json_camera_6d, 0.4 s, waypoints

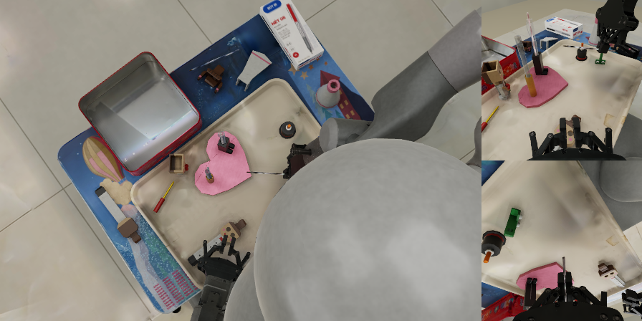R 94 26 1159, -29 23 93, 1 97 -24, 1. L -24 160 1158, 24 -84 48, 97 26 -4, 9. Camera 1241, 0 -16 -99
{"right": {"position": [0.094, 0.026, 1.159], "rotation": [0.958, 0.062, 0.281, 0.007, 0.971, -0.237], "gripper": 0.001}, "left": {"position": [-0.024, 0.160, 1.158], "rotation": [0.092, -0.477, -0.874, 0.965, 0.258, -0.039], "gripper": 0.009}}

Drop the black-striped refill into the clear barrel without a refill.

{"right": {"position": [0.091, 0.020, 1.119], "rotation": [0.834, 0.478, 0.274, -0.332, 0.833, -0.443], "gripper": 0.000}, "left": {"position": [-0.024, 0.160, 1.158], "rotation": [0.092, -0.477, -0.874, 0.965, 0.258, -0.039], "gripper": 0.008}}
